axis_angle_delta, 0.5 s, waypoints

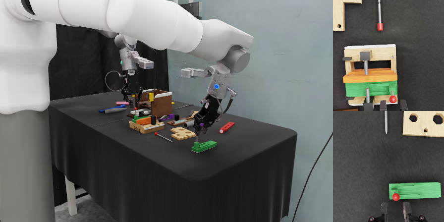R 392 -409 79, 0 41 -91, 100 -1 0, 22. L 368 -65 102, -1 -21 -98, -100 1 1, 20. Camera -209 -975 360, 61 75 -26, 77 -63 -1

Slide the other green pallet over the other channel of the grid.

right position: 0.1 1.5 -4.9; rotation: 0.25 -0.18 0.95 0.4; gripper: 2.2
left position: 0.0 0.0 0.0; gripper: 2.0
